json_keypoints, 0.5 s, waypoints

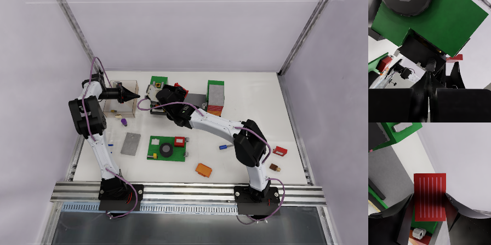R 409 57 225, 93 14 -35, 38 -37 85, 46. L 450 268 143, 31 -88 -35, 56 -13 82, 0. Camera -173 12 956, 50 1 -87, 2 -100 -1
{"right": {"points": [298.5, 39.2, 267.0, 396.9, 68.9, 197.0, 422.0, 44.2, 252.7]}, "left": {"points": [412.6, 373.6, 185.2, 455.3, 266.2, 151.3, 444.1, 268.8, 134.9]}}

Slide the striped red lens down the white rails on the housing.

{"right": {"points": [204.8, 84.0, 218.8, 316.6, 108.6, 181.7, 321.8, 106.0, 200.9]}, "left": {"points": [412.7, 373.7, 185.2, 455.4, 266.4, 151.2, 444.2, 269.0, 134.8]}}
